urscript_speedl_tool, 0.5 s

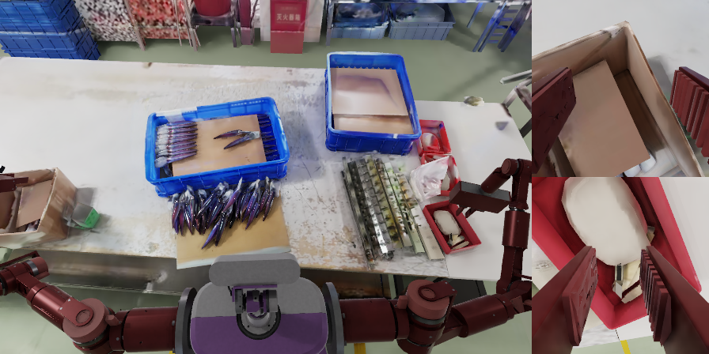R 724 1099 581, 1 100 0, 96 -1 -29, 24. L -938 965 673, 17 78 61, 96 1 -27, 53. Camera 1221, -2 82 57, 100 2 0

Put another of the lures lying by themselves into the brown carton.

speedl(in_tool([0.000, 0.000, 0.000, 0.00, 0.00, 0.00]), a=5) # right
rq_move(189) # right
speedl(in_tool([0.125, 0.094, 0.151, -0.08, 0.00, 0.12]), a=5) # left
rq_move(107) # left
